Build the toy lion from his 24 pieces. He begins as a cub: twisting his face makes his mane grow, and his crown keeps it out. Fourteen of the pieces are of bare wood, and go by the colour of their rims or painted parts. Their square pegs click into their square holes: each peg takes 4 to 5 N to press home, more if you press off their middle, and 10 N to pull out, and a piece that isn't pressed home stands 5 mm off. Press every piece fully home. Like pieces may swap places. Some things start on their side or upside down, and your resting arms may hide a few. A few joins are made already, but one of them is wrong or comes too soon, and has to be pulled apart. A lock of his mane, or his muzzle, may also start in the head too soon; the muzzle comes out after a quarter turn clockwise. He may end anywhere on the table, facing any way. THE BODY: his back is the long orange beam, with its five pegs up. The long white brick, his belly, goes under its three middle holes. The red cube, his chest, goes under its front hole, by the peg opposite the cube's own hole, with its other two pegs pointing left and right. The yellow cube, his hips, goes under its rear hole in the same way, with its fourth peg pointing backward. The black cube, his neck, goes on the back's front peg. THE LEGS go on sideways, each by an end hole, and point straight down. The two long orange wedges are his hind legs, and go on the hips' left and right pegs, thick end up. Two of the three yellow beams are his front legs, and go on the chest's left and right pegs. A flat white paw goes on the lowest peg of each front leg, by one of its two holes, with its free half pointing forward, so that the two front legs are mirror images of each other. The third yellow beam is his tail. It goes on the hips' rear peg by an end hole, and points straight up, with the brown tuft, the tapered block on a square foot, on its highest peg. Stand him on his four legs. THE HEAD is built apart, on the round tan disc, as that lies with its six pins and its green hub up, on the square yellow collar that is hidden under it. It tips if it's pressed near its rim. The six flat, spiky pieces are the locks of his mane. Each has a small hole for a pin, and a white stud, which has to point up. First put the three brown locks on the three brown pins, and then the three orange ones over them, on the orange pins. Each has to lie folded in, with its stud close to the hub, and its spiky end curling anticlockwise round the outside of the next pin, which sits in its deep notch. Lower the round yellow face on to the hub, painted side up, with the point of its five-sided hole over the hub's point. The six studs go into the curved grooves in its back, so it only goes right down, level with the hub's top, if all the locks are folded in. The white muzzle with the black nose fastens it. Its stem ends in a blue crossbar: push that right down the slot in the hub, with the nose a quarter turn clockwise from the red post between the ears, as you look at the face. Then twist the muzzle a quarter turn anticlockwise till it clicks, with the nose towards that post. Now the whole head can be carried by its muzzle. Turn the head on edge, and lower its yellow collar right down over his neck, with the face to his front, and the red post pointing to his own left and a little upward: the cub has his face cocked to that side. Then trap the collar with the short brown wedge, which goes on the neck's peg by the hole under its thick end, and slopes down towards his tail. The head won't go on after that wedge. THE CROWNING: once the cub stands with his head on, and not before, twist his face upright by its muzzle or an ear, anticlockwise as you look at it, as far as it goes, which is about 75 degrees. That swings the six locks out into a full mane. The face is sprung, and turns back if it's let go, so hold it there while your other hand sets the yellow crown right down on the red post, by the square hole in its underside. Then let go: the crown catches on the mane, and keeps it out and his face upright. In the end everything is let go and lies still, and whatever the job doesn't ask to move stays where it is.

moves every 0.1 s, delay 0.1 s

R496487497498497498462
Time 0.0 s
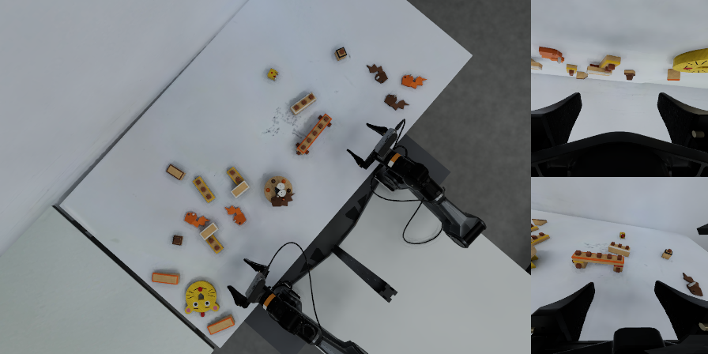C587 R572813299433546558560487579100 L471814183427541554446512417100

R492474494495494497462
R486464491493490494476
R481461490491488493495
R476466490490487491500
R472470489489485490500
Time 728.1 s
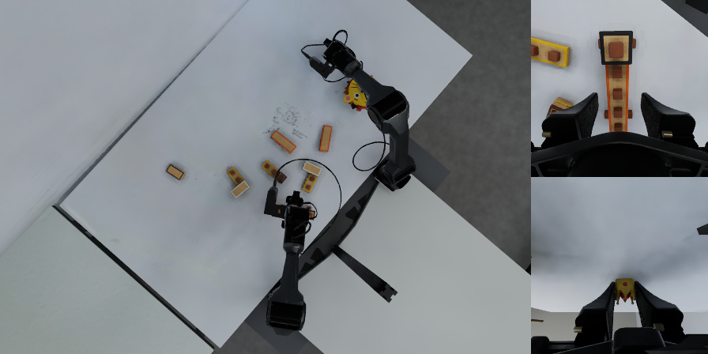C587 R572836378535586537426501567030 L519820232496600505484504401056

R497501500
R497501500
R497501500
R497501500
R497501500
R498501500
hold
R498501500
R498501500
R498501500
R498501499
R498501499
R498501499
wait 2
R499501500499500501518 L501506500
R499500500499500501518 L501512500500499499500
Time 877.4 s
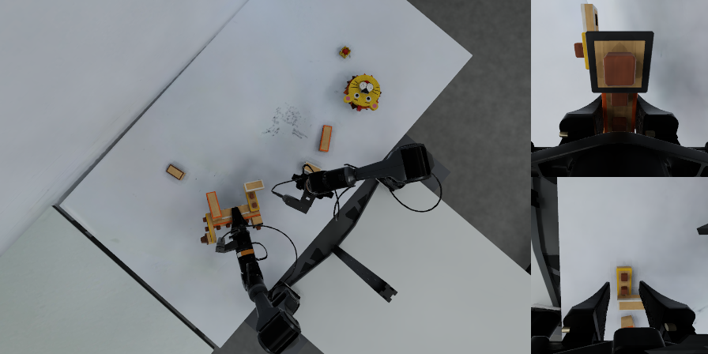C587 R538826256501600502411500545047 L470815239470524592486595471031

L498495502
L498495502
L498496502
L498496502
L499496502
L498496502
L498496502
L499497502
L499497502
L499497502
L499497502
L499497502
L499497502
L499497502
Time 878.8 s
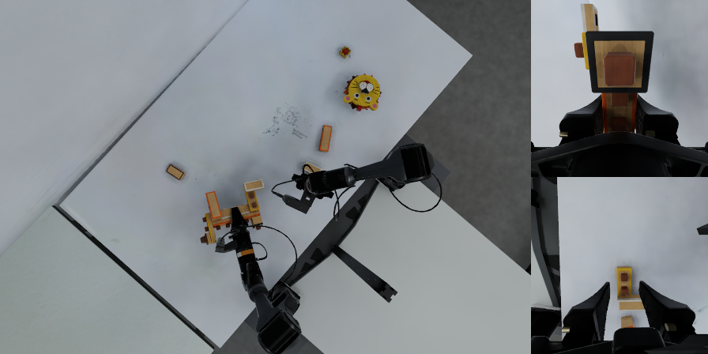C587 R538826256501600502411500545047 L470814239470523592486595472031

L499498501
hold
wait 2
R499508500
R499515500
R499519501
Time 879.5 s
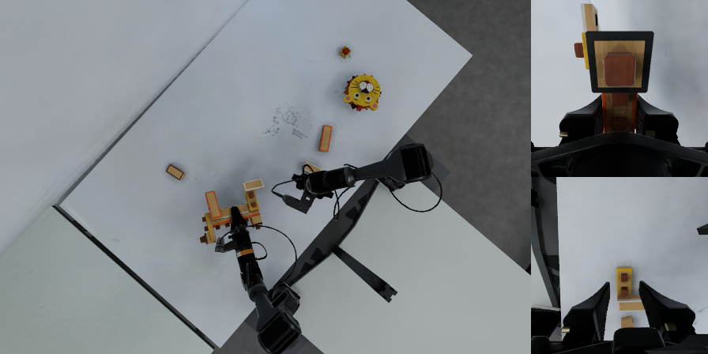C587 R538827256501600502411500545047 L470814240470522593486595472031

R499516501
R499513501
R498510501
R499507502
R499507502
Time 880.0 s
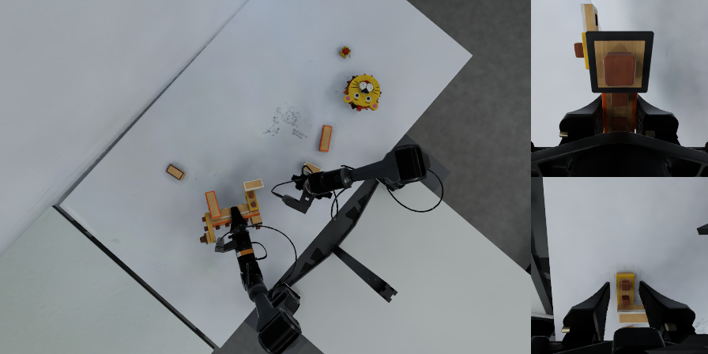C587 R538832255501600502410500545047 L470813240469522593486595473031

R499508502
R499508501
R500507502
R500507502
R500506502
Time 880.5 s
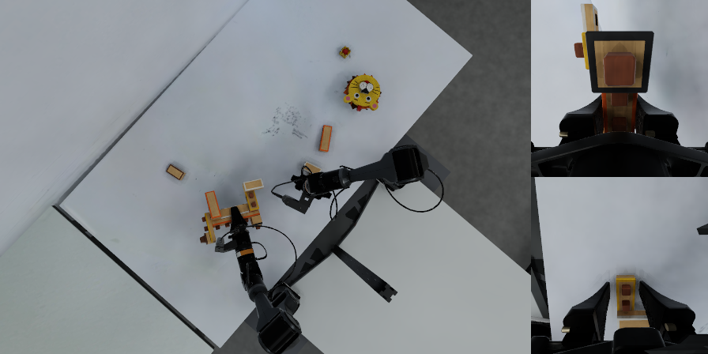C587 R538835255501600502410500544047 L470813240469522593486595473031

R499504502
R499502502
R499501502
R499501502
R499501502
R499501502
R499500502
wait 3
R500500501500500500460
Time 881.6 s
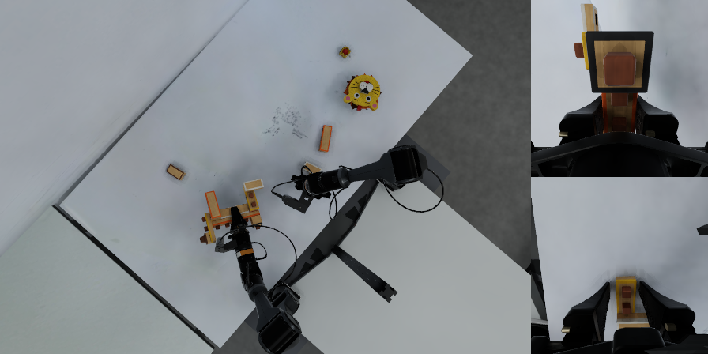C587 R538836255502600502411500545047 L470814240469522593486595472031

R500500501500500500460
R500500500500500500467
R500500500500500500469
R500500500500500500470
R500500500500500500470
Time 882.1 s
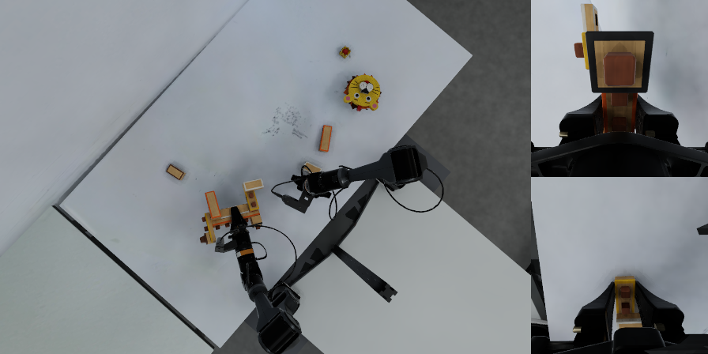C587 R538836256501600502411500545031 L470814240469522593486595472031

R499485501499501501490
R499470502499503502490
R499468502499503503490
R501462505498505505490
R503459509496508506490
R504458510496509507490
R507456511495510509490
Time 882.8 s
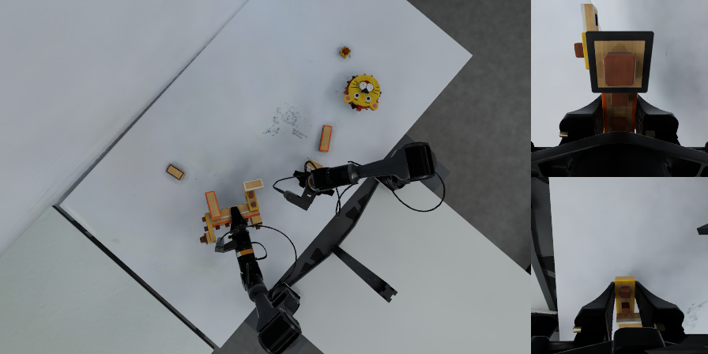C587 R538824258496600501413496549031 L470814240469522593486595472031

R510456511495511509490
R512457511494511509490
R516459510494511509490 L503495504500503504490
R518458510494511511490 L505490507501505509490
R518459509494511511490 L506487509501507512490
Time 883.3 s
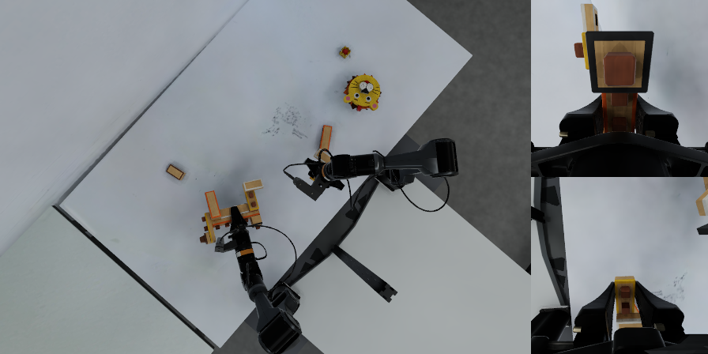C587 R542808264483599497421488561031 L470813240470522593485595473031

R522462508494511510490 L509486510501509514490
R525464507494511510490 L511484511502510515490
R524468506495509509490 L511485510502510514490
R526469505495509509490 L512482510503511516490
R528469504495509510490 L514480511503512518490
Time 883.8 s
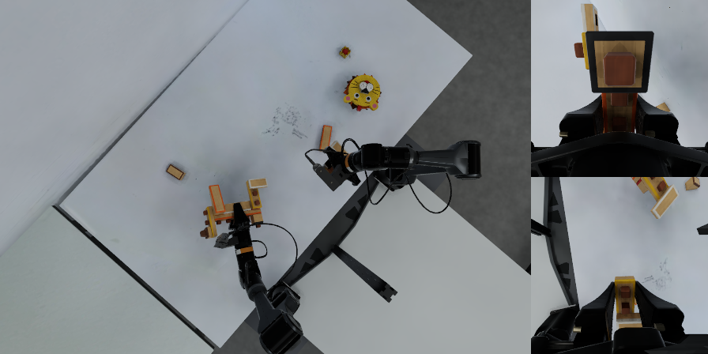C587 R549793269467594496433480572031 L471808244477517596465591476031

R506479496495505505490 L515478511503512520490
R483491489496501500490 L515478510504512521490
R480496489496499499490 L512485507503509515490
R474501486497499498490 L512486507503508514490
R468504482497498497490 L513485507503508514490
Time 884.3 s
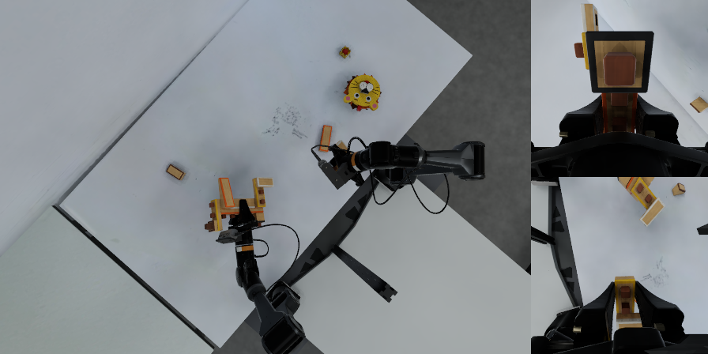C587 R548788268465594494437481575031 L475800248488510599442580485031

R468502482497498498490 L512486506503508513490
R468506482498499498490 L514484506504509516490
R468510481499499498490 L516483506504510518490
R473514484499500498490 L517481506505511520490
R479517489500502499490 L518480507505511521490
